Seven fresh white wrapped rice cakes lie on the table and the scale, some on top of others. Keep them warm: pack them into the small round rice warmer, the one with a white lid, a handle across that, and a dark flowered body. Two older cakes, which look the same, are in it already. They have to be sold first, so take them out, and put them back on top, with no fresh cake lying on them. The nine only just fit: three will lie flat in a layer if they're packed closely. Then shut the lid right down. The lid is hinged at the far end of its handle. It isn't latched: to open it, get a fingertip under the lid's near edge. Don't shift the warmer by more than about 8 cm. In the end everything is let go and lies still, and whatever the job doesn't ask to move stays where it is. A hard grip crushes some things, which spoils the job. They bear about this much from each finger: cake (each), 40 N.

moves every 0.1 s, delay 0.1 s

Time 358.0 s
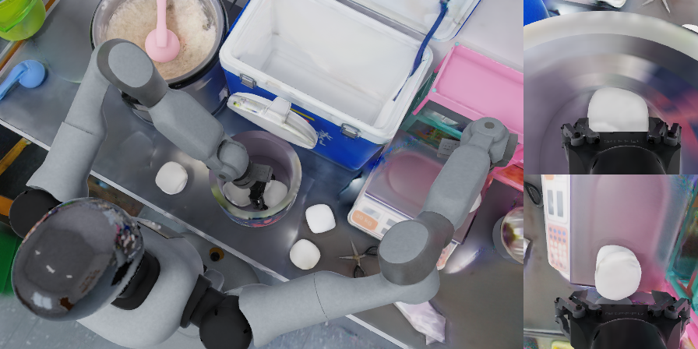C575 R642798318530595487538501592099e566701260 L510844324539591489473499404091e426711369

L500500502500500500505
hold
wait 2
L498480500
L498460500
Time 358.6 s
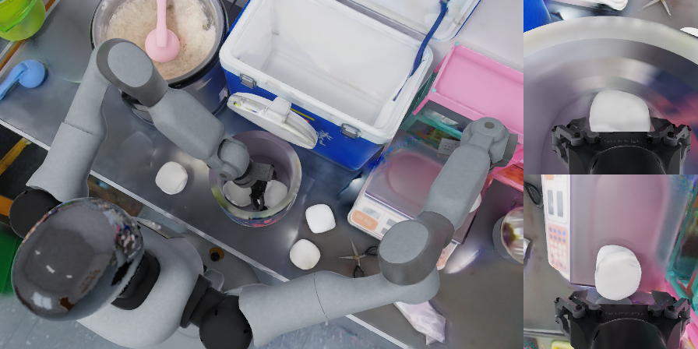C575 R642798318530595487538501592099e566701260 L510843324539591489474499404101e425710369

L502447500
L499449499
L498449499
L498449499
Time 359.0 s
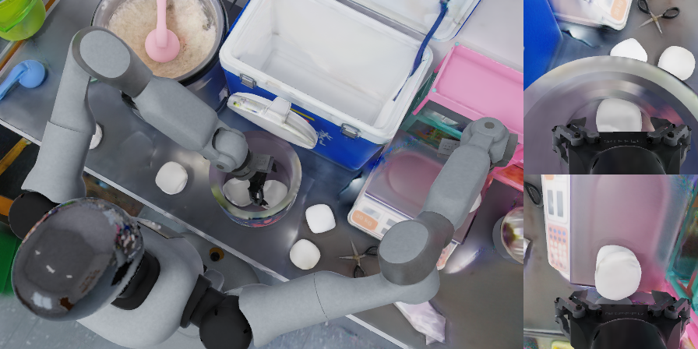C575 R642798318530595487538501592099e566701260 L510821325539591489474499403101e417695367

L498449499
L498449500e485455478
L500469500e494467482
L500490502
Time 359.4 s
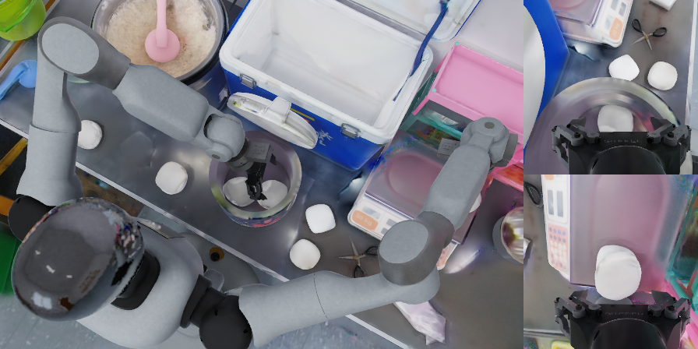C575 R642798318530595487538501592099e566701260 L510804325540591488474499404101e411684363

L497503500
L499501499
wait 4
L495501503501500501500e498498499
L482501511502501502500e488493498
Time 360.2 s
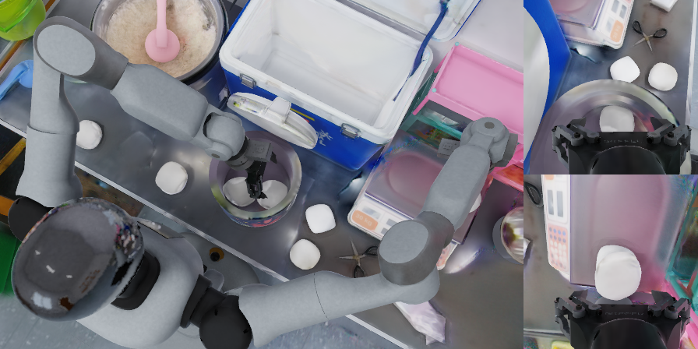C575 R642798318530595487538501592099e566701260 L509803325539591489474499404101e409680361

L465500521503503503500e473488498
L446501529503505505500e459485497
L430501528502506507500e449484494
L417502523500505509500e441485490
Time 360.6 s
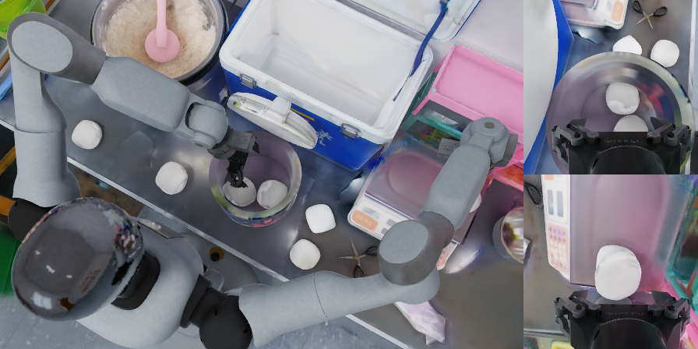C575 R642798318530595487538501592099e566701260 L493803334534594490468502405101e398676360

L408502513498505510500e435489487
L404503500496506510500e433494484
L406503486494506509500e433499482
L412503474492506509500e437505481
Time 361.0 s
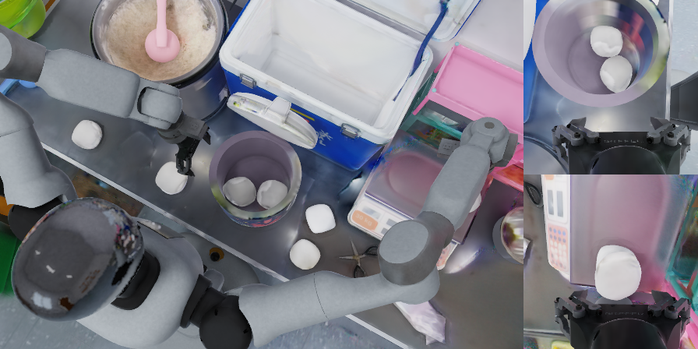C575 R642798318530595487538501592099e566701260 L456804339520597485460494409101e372673355

L423503466491507508500e443511482
L436502464491506506500e451514484
L450501465492505505500e460514486
L465500471494505503500e472513490
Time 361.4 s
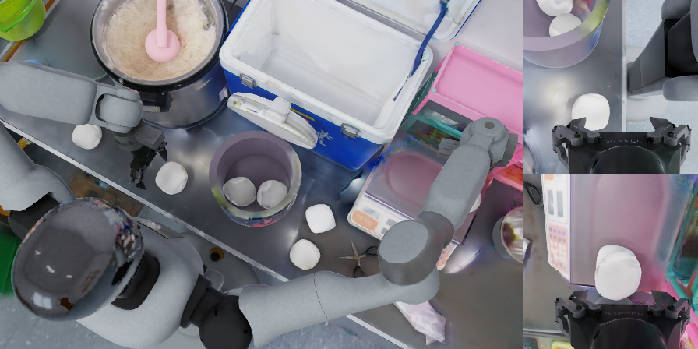C575 R642798318530595487538501592099e566701260 L423805326506596471453477415101e350676348

L481500482497503502500e484508494
L493500492e494504498
L499500498
hold
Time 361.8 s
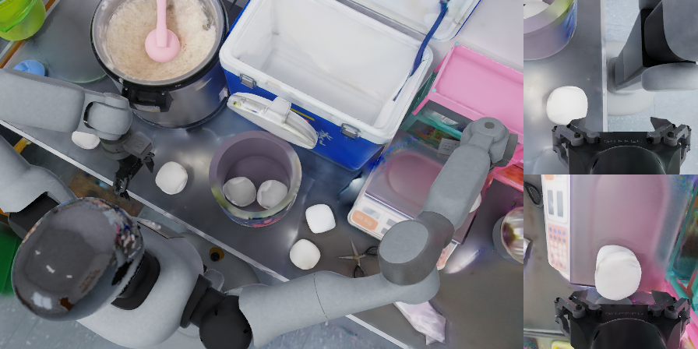C575 R642798318530595487538501592099e566701260 L418805321503595468451474417101e345679346

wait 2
L499505504e502499501
L492518515502499501500e511494504
L481535531505497504500e526488509
L466548545508496507500e539484513
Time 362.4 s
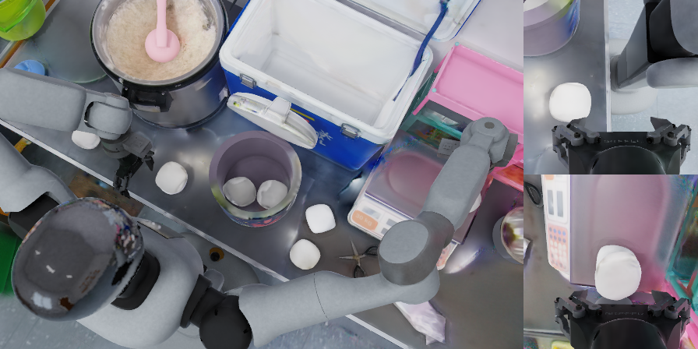C575 R642798318530595487538501592099e566701260 L416810325503596471452476416101e348677347

L449556555511496510500e550484516
L432555562514497511500e557487517
L419546566515499512500e561491516
L412532567516501512500e562497515
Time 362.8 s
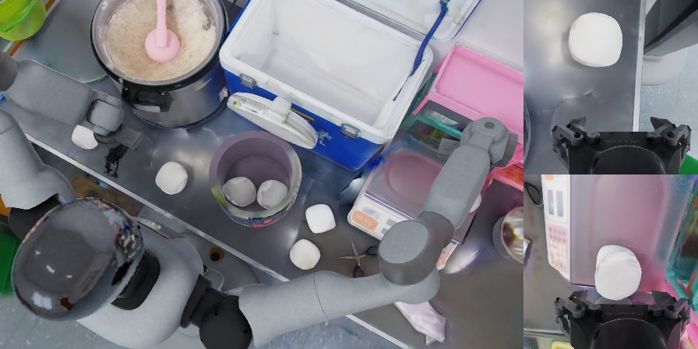C575 R642798318530595487538501592099e566701260 L395831348492599488457485411101e368672353

L415517566516504512500e559502513
L426504557513505510500e552506510
L445496546510505508500e540506507
L466494530507504505500e524505504
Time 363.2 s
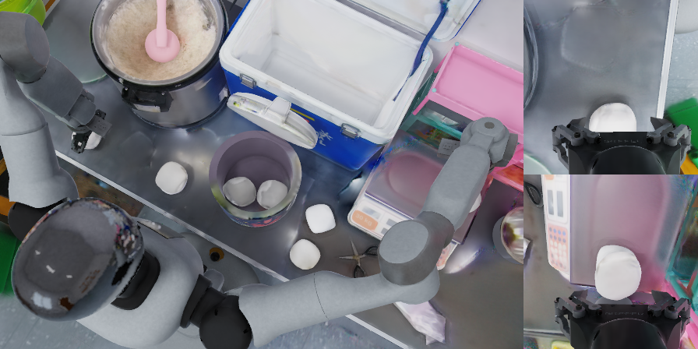C575 R642798318530595487538501592099e566701260 L365837372478597508453497412101e389672357

L487497513503502502500e510502502
L496500503
hold
hold
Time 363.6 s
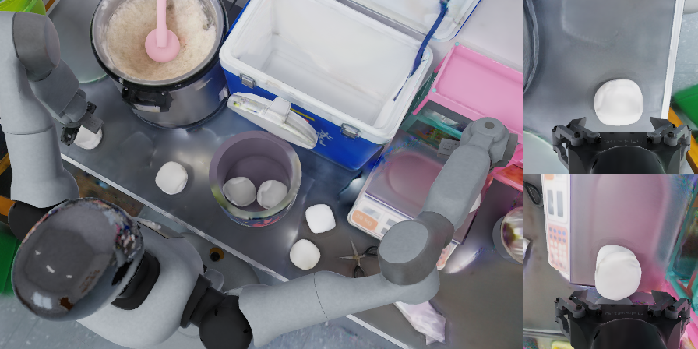C575 R642798318530595487538501592099e566701260 L359836377476596513451499413101e394674359

hold
L498514501500498500500
L496529500500496500500
L497523499500497500500
L500523501
L501531502
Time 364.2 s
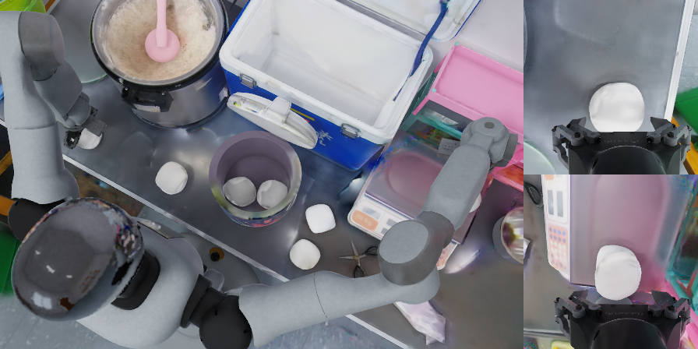C575 R642798318530595487538501592099e566701260 L357845377475596512454499411101e393681364

L500523500
L500507502500500499494
L501500503500500499494
L500500501500500500488
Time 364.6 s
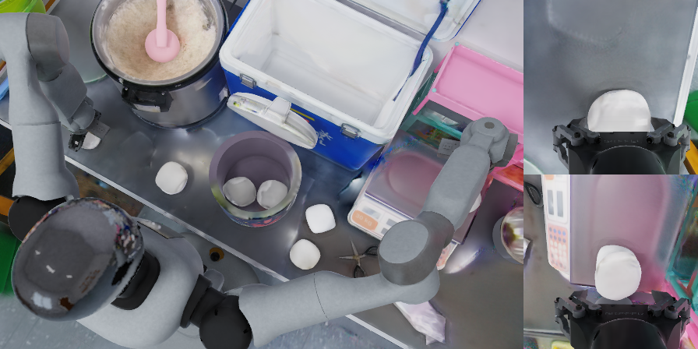C575 R642798318530595487538501592099e566701260 L358851377475596512454499411099e392688368

L500500500500500500488
L500500500500500500488
L500500500500500500488
L500500500500500500488
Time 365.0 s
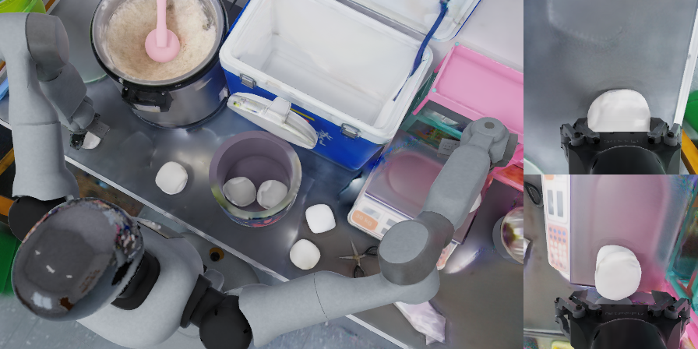C575 R642798318530595487538501592099e566701260 L358851377475596512454499411086e392688368

L500500500500500500488
L500501500500500500488
L500501500500500500488
L500501500500500500494
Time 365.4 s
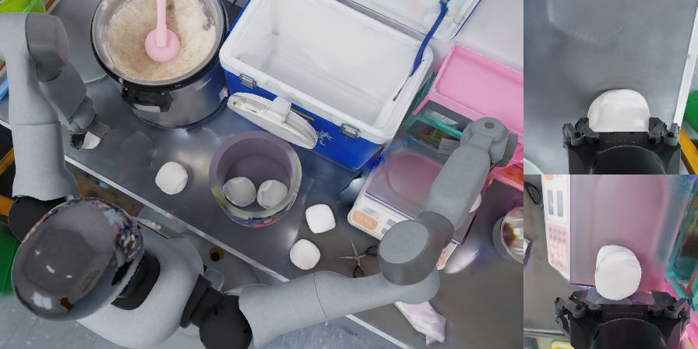C575 R642798318530595487538501592099e566701260 L357851377475596512454499411083e392687368

L500501500500500500494
L500486500500500500494
L500471500500500500504
L499462501
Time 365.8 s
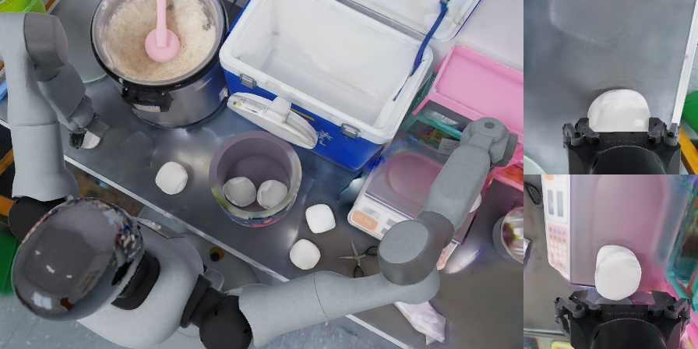C575 R642798318530595487538501592099e566701260 L358848378475596512455499411083e392684366

L499462499
L499477498
L499493499
L499500498
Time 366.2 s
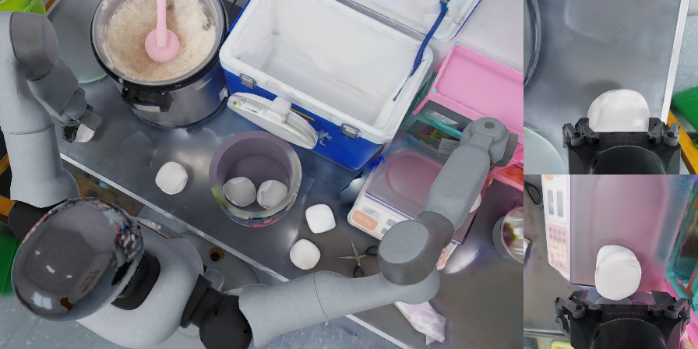C575 R642798318530595487538501592099e566701260 L358837378475596512455500411083e393673358

hold
hold
L506500493499501499500e495498498
L524500478495503498500e483492494
L548497460490506496500e468487488
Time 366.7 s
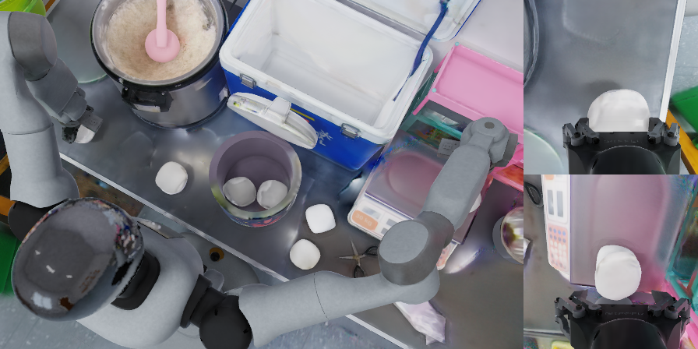C575 R642798318530595487538501592099e566701260 L359836376476596511454498411083e391673357

L567488451489510493500e457484482
L571477451490514493500e451485478
L567469457494516494500e449490477
L556465468498516495500e453495478
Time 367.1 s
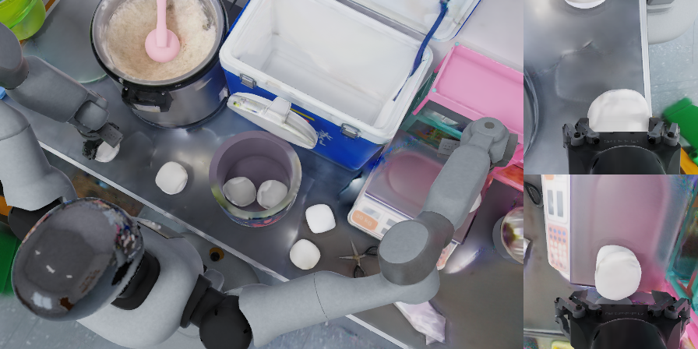C575 R642798318530595487538501592099e566701260 L383830358482598500440490421083e375667351

L541468477501513496500e463498482
L524479487502508498500e477500489
L511491494500504499500e491501496
L504498499
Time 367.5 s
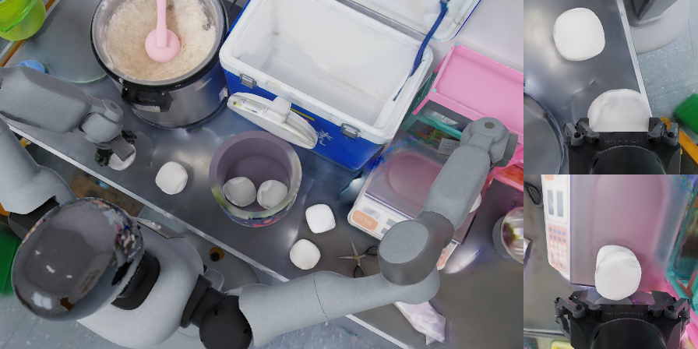C575 R642798318530595487538501592099e566701260 L396820350486599503428492431083e362666345

hold
hold
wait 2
L503498501501501500500e500500500
L511494503501504500500e503500501
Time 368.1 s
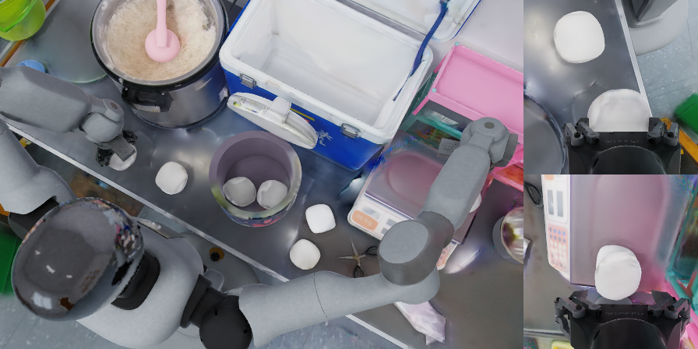C575 R642798318530595487538501592099e566701260 L397819350486599503428492431083e362666345

L521489504501508501500e508499503
L532484507503512501500e513499505
L541479507504514501500e516499506
L546474503503516501500e518499507
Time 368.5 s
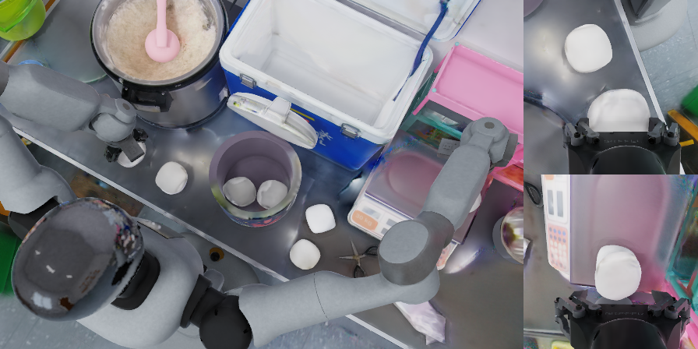C575 R642798318530595487538501592099e566701260 L407814352486599507420493441083e365666346

L550471499504517501500e519500507
L551470494504516500500e520500508
L549471488503515500500e520501508
L544472486503514499500e518501507
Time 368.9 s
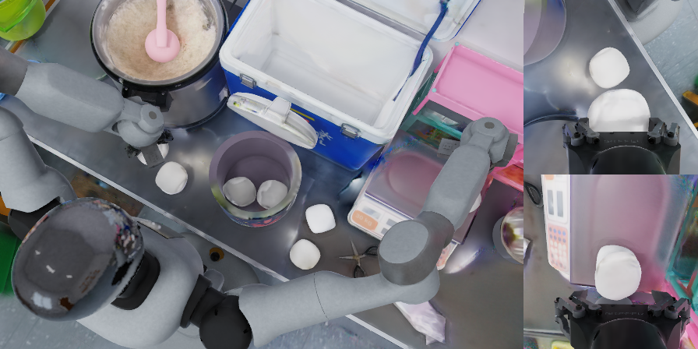C575 R642798318530595487538501592099e566701260 L426803350486598514409493460083e372666349

L537475485503512499500e515501505
L527481486502509499500e512501504
L516489491501505499500e507501503
L506495497e503501501
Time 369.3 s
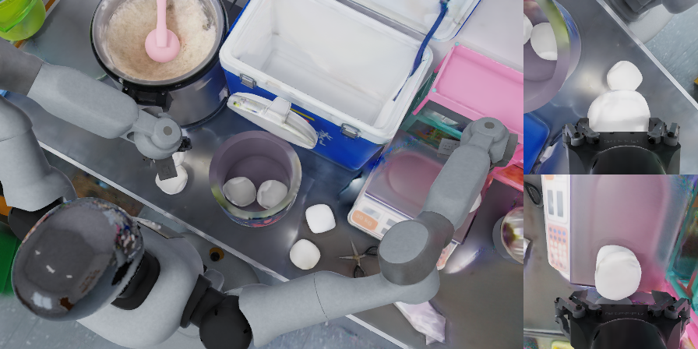C575 R642798318530595487538501592099e566701260 L439794345490598519404495474083e377667351

hold
hold
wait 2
L508501503500502500500e508502504
L528502510502508501500e525508512
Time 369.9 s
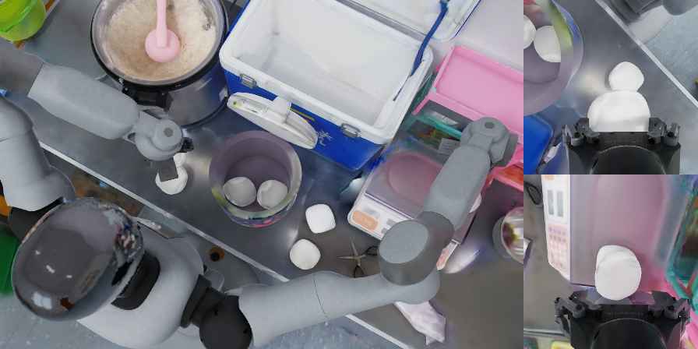C575 R642798318530595487538501592099e566701260 L440793344491598520403496475083e380668352

L556504517503515501500e546519522
L581508517503520499500e561531528
L595512511502521498500e568544528
L599515500501520498500e570553525
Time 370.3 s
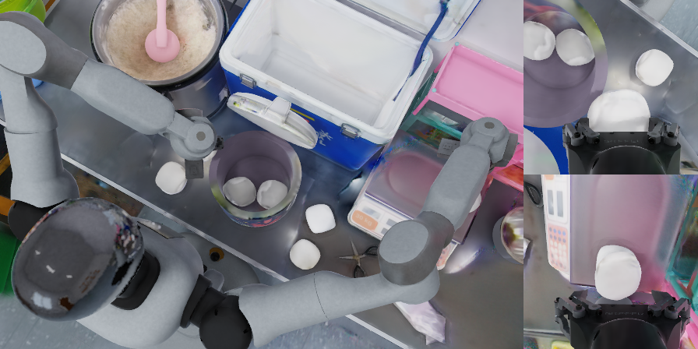C575 R642798318530595487538501592099e566701260 L464796350495596526400495499083e397676360

L592516492500516497500e563556517
L573514489499511496500e548549510
L544509492499506497500e528532505
L518503497e511514502
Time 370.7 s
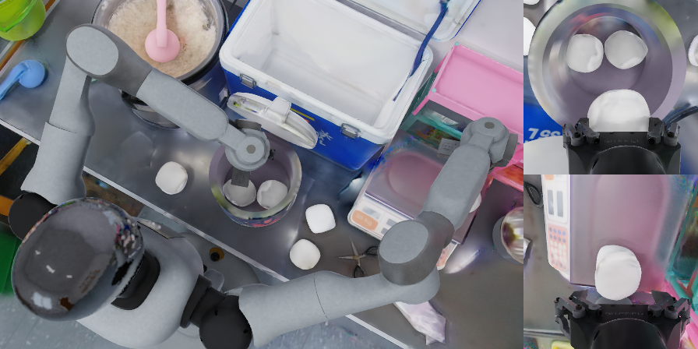C575 R642798318530595487538501592099e566701260 L497801348505596527402499520083e420695366

L504500500
hold
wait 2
L500515500
L499530500
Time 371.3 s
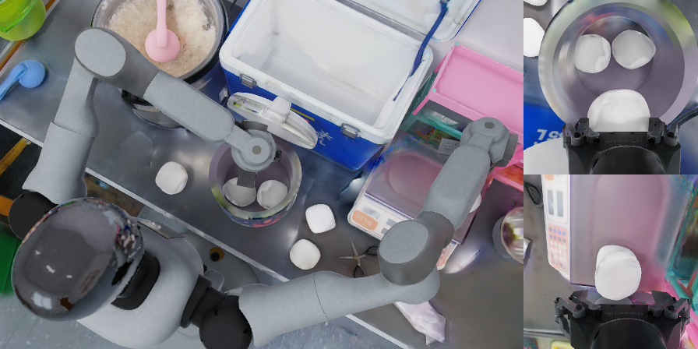C575 R642798318530595487538501592099e566701260 L500802348506596527402500521083e422699367

L497536499
L498535499e512511499
L499536500e512513499
L496535501
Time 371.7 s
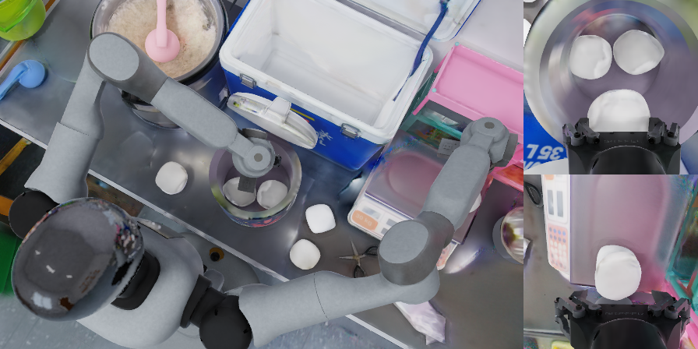C575 R642798318530595487538501592099e566701260 L500816347506596527402500521083e425705367

L497535501
L499536501
L499535501
L499535502e506531503
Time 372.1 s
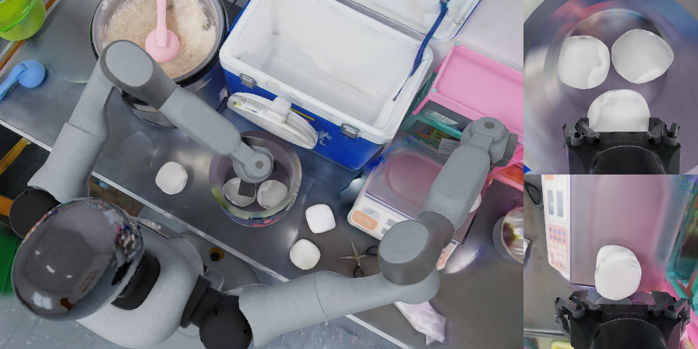C575 R642798318530595487538501592099e566701260 L499830348506596527402500521083e429713368

L500536502e504534503
L498535501
L499519502500499501520
L499506501500499501520
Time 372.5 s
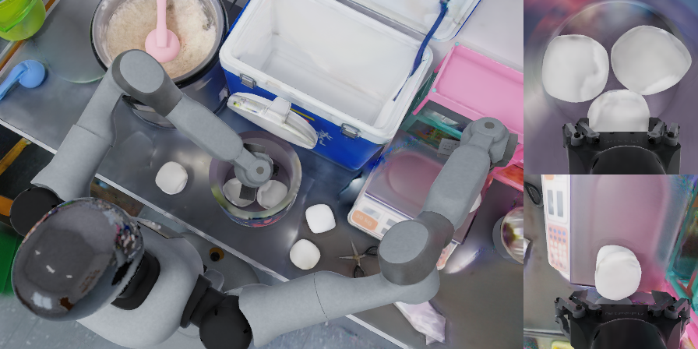C575 R642798318530595487538501592099e566701260 L499843348505596527402500521084e430723368

L500500500500500500516
L500500499500500500505
hold
hold
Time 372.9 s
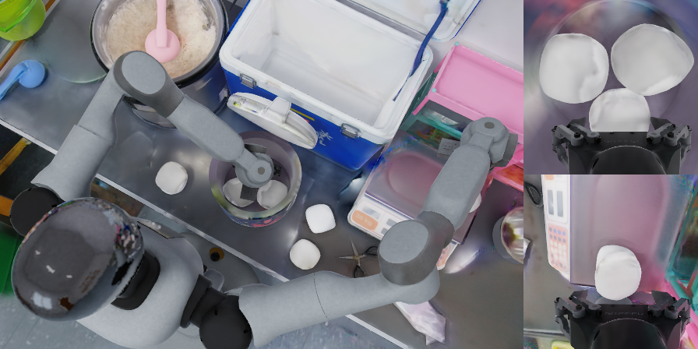C575 R642798318530595487538501592099e566701260 L499844349505596527402499521101e431723368

hold
L500480500
L500460500
L502448499
L500449497
L500450497
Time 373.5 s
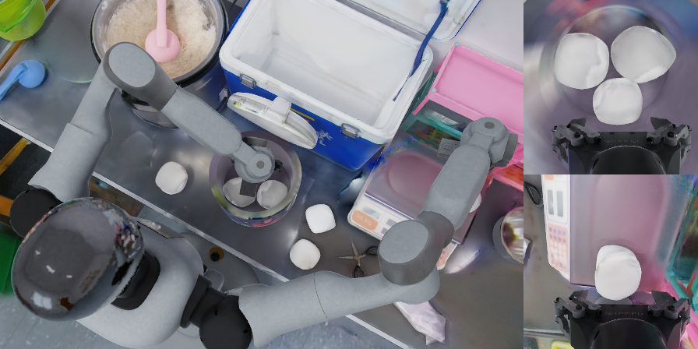C575 R642798318530595487538501592099e566701260 L499828348504596527402499520101e428714368

L501449498
L500449498
L500449498
L500470499
